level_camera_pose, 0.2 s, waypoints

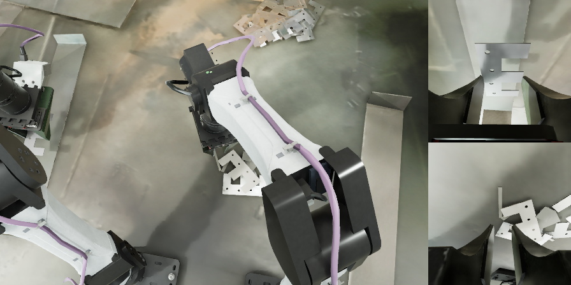R 8 636 214, -4 100 8, 96 2 27, 22. L -406 635 251, -4 100 5, 99 5 -9, 48. Camera 696, 0 94 34, 100 0 0
R502659303496600508596502527022 L398659313496600505599505491048

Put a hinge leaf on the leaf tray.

R501665305498600503596501528022 L396664315498600502600502491038
